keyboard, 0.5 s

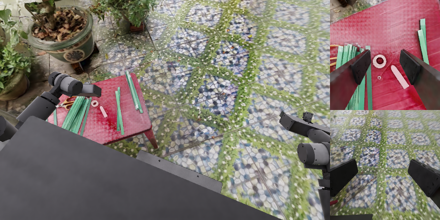R 572 659 277, 29 69 66, 92 0 -40, 86. L -417 765 468, 0 94 34, 100 0 -2, 50. Base. Head 23 63. Camera 842, -1 90 44, 100 1 0

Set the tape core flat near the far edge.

L> a10 f23 s3 k2 q1
